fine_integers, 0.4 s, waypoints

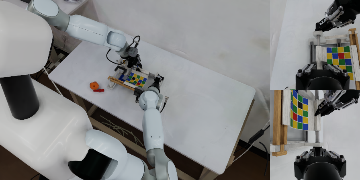R 632 -114 114, 84 23 -49, 50 4 87, 21. L 625 5 119, 30 -29 -91, -95 -7 -30, 19. Camera -99 -422 1183, 46 30 -84, 52 -85 -2
63159,-11435,11370,14861,17710,11094,2124,62480,493,11920,-21901,21432,-6693,1893

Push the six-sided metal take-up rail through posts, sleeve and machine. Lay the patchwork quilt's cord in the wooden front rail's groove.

63158,-11435,11370,14974,17736,11145,1754,62479,547,11890,-21799,21515,-6819,3057
